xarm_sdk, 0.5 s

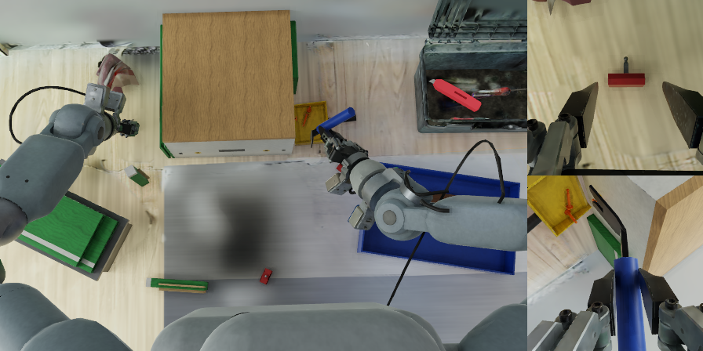R 435 -115 205, 72 37 -59, 3 83 56, 20. L 509 364 50, 29 -8 -95, -25 -97 0, 54. Camera 133 31 1330, 18 -1 -98, -3 -100 0
right.set_servo_cartesian([435.5, -115.4, 205.1, 136.3, 35.5, 148.6])
right.set_gripper_position(168)
left.set_servo_cartesian([509.4, 363.5, 49.9, 179.9, -17.5, -14.5])
left.set_gripper_position(451)

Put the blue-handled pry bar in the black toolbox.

right.set_servo_cartesian([493.8, -110.1, 184.5, 136.8, 36.3, 148.0])
right.set_gripper_position(0)
left.set_servo_cartesian([509.3, 363.4, 49.8, 180.0, -17.5, -14.6])
left.set_gripper_position(460)
